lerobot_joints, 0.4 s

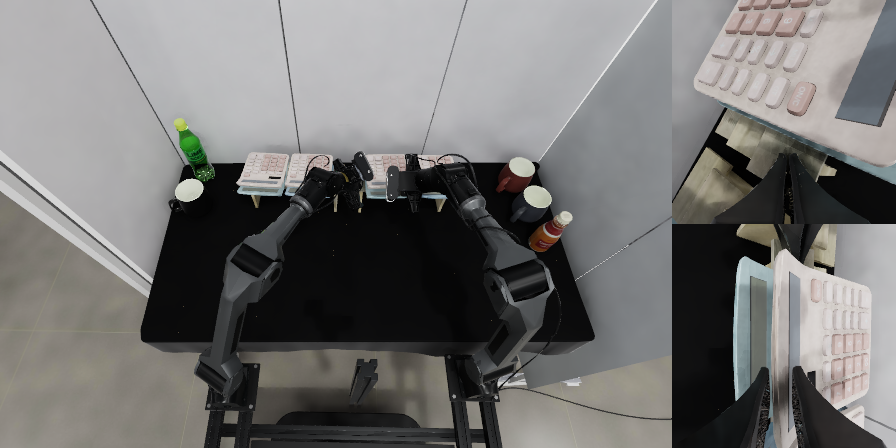R joints 15 102 -90 12 47 -84, 448 -138 182, 49 33 -81, 86 0 52, 13. L joints -34 126 -116 -6 42 41, 492 -34 132, 50 -44 -75, -85 -40 -33, 0. Camera -128 41 985, 50 -1 -87, -3 -100 -1
{"right_j1.pos": 15.3, "right_j2.pos": 102.4, "right_j3.pos": -90.4, "right_j4.pos": 11.8, "right_j5.pos": 47.5, "right_j6.pos": -84.1, "right_grip.pos": 13, "left_j1.pos": -34.3, "left_j2.pos": 125.7, "left_j3.pos": -115.7, "left_j4.pos": -5.6, "left_j5.pos": 42.2, "left_j6.pos": 41.4, "left_grip.pos": 0}

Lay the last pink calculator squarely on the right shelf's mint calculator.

{"right_j1.pos": 15.3, "right_j2.pos": 102.4, "right_j3.pos": -89.8, "right_j4.pos": 11.8, "right_j5.pos": 47.3, "right_j6.pos": -84.1, "right_grip.pos": 28, "left_j1.pos": -34.3, "left_j2.pos": 126.8, "left_j3.pos": -117.0, "left_j4.pos": -5.3, "left_j5.pos": 44.6, "left_j6.pos": 41.1, "left_grip.pos": 0}
